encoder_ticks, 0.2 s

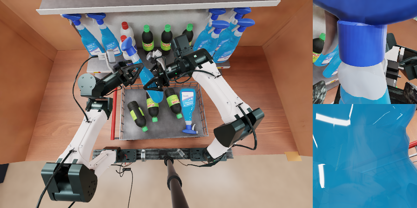R joints 26 109 108 -61 -63 -26, 316 68 315, -20 90 -39, 86 -3 -51, 88. L joints -3 75 47 42 54 -51, 357 98 385, 52 -84 16, -71 -33 62, 78. Camera 64 27 792, 30 1 -95, -2 -100 -1
2345,3290,3271,1359,1329,1754,88,2013,2896,2587,2528,2665,1473,78

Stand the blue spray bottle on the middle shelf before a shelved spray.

2345,3290,3271,1359,1330,1754,48,2007,2904,2591,2524,2655,1473,78
